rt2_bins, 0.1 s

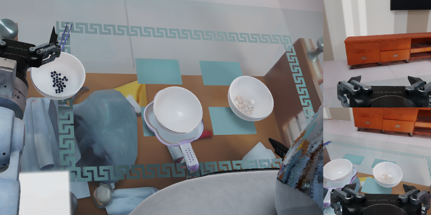R 295 -334 165, 78 20 -59, 24 -97 0, 103. L 544 202 173, 95 -17 -25, -18 -98 -2, 103. Camera -1 193 878, 42 -30 -85, -13 -95 27

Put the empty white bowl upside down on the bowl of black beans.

0 129 131 127 126 128 133 0 128 128 128 128 128 128 0
